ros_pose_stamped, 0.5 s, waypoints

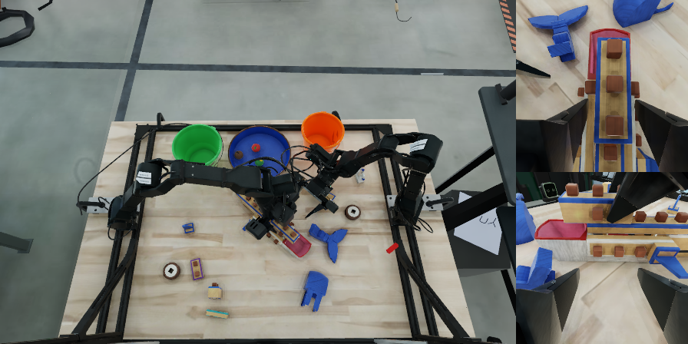R 27 -121 46, -64 64 -42, 70 71 3, 62. L -36 -48 82, -34 -35 -87, -72 69 1, 49. Camera -297 9 1021, 43 1 -90, -1 -100 -2
right_pose: {position: {x: 0.0274, y: -0.1214, z: 0.0463}, orientation: {x: -0.311, y: -0.783, z: -0.214, w: 0.494}}
right_gripper: {position: 0.0625}
left_pose: {position: {x: -0.0357, y: -0.0485, z: 0.0817}, orientation: {x: 0.382, y: -0.889, z: 0.096, w: 0.234}}
left_gripper: {position: 0.0487}

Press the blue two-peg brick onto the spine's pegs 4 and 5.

right_pose: {position: {x: 0.0272, y: -0.1214, z: 0.0462}, orientation: {x: -0.311, y: -0.783, z: -0.214, w: 0.494}}
left_pose: {position: {x: -0.0225, y: -0.0006, z: 0.1566}, orientation: {x: 0.380, y: -0.888, z: 0.100, w: 0.238}}
left_gripper: {position: 0.0493}
